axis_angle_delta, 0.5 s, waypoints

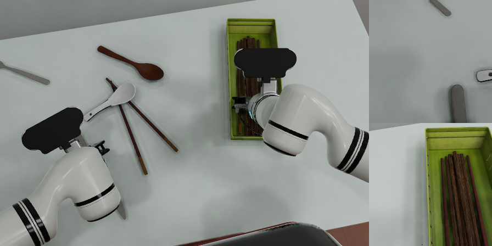R 425 -189 37, 49 -12 -86, -25 -97 -1, 15. L 400 176 15, 48 16 -86, 32 -95 0, 15. Camera 110 33 781, 37 -9 -92, -24 -97 0

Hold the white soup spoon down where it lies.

right position: -0.3 2.0 5.0; rotation: 0.03 0.03 1.00 4.9; gripper: 2.1
left position: -0.9 -0.4 2.0; rotation: -0.13 0.92 -0.38 0.5; gripper: 3.4
